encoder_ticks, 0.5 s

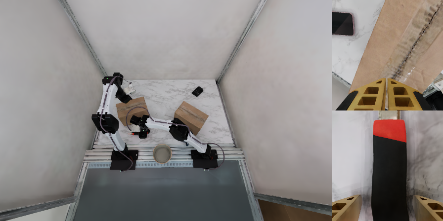R joints 69 141 118 -56 -6 -26, 176 184 13, -3 22 -97, 100 7 -1, 59. L joints 1 107 114 -91 5 44, 357 288 220, 10 -9 -99, -70 -72 0, 0. Camera -157 1 984, 49 -1 -87, -1 -100 1
2834,3647,3387,1410,1979,1758,59,2054,3270,3342,1015,2103,2551,0

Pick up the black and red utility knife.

2837,3650,3384,1442,1977,1755,54,2054,3270,3342,1015,2103,2551,0
